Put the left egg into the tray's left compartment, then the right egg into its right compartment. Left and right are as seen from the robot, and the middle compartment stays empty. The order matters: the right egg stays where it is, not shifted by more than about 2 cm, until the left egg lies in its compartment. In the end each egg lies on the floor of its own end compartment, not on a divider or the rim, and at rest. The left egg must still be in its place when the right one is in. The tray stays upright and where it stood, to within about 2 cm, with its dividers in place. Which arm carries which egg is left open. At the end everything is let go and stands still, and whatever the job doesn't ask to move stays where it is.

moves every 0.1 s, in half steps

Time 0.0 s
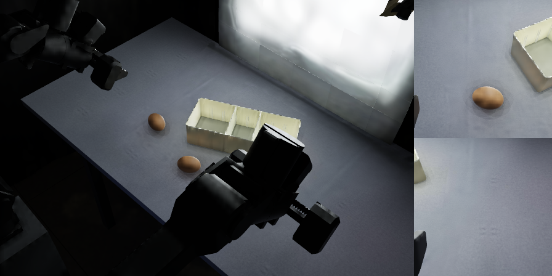C547 R542644350552566555571502430086 L453643440552565556572502430087

L502502502498498500500
L507510507492494499500
L514520514481490496500
L519530522473482495500
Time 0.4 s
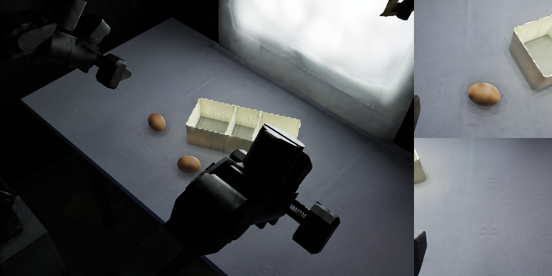C547 R542644350552566555571502430086 L455646441550569552575496434086

L523540527465476494500
L528552531459470495500
L530560535457464493500
L530568535455462495500
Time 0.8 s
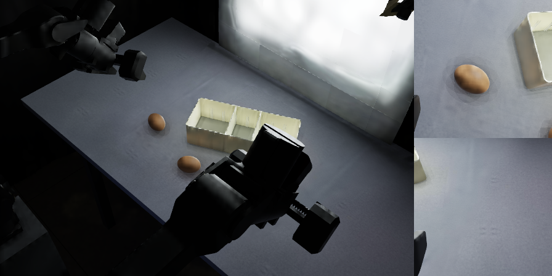C547 R542644350552566555571502430086 L460656446543579543586480452086

L530576535453458498500
L526582533452454500500
L524584529454452500500
L519586526456452501500
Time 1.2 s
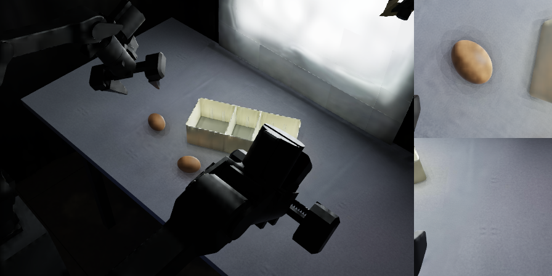C547 R542644350552566555571502430086 L465674453530592525595470495086

L517582522460454505500
L514578518466458506500
L510570513470462506500
L507558509476468505500
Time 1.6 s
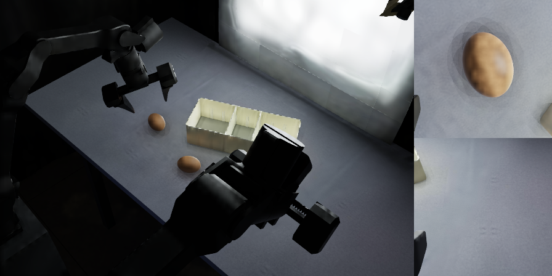C547 R542644350552566555571502430086 L467688455521597512594476525086

L503542508482476504500
L502524504490486503500
L500508502496494500500
hold
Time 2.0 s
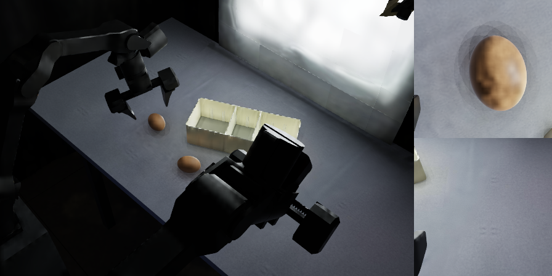C547 R542644350552566555571502430086 L467694456518598506591481538086

hold
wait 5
L504510503500492498495
L506520503498484498495
L506528503496478498490
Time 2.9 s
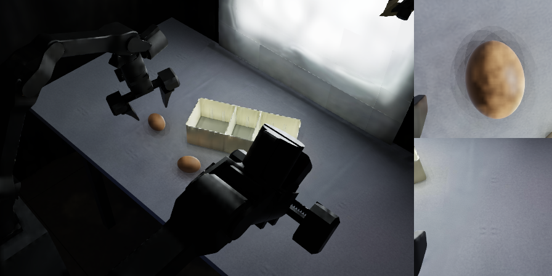C547 R542644350552566555571502430086 L468696457518598507587481545078

L506528501494478499490
L506528501496482498495
L506528501498486498500
L504528502498494500490
